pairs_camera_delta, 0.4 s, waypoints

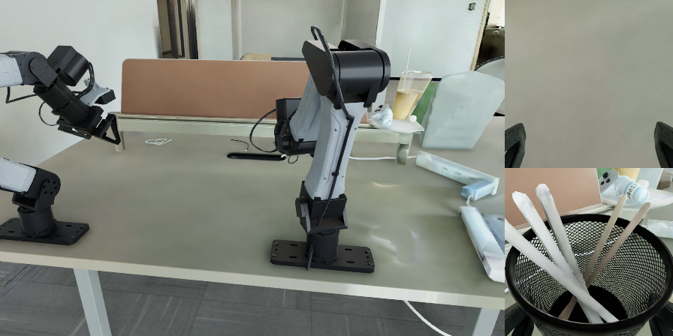R 191 -82 964, 61 -12 78, 78 29 -56, 83. L -385 -80 903, 26 51 82, 90 17 -40, 98. Camera 454, 0 -92 -40

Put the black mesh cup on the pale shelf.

R: position x=+116 y=-110 z=-8 rotation rx=-4.3 ry=-3.3 rz=-2.3 grip=-5 | L: position x=+0 y=+0 z=+0 rotation rx=+0.1 ry=+0.0 rz=+0.0 grip=+1
